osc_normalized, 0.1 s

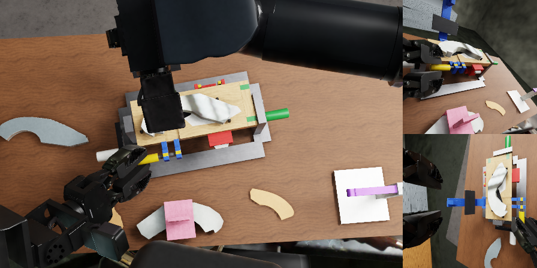R 482 61 524, 37 4 -93, -13 99 0, 49. L 304 103 345, 56 -64 -53, -74 -10 -67, 15. Camera 163 0 1266, 20 -1 -98, -6 -100 0

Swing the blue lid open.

[0.000, 0.000, 0.000, 0.000, 0.000, 0.000, -0.21, 0.002, -0.011, 0.000, 0.000, 0.000, 0.000, 0.74]
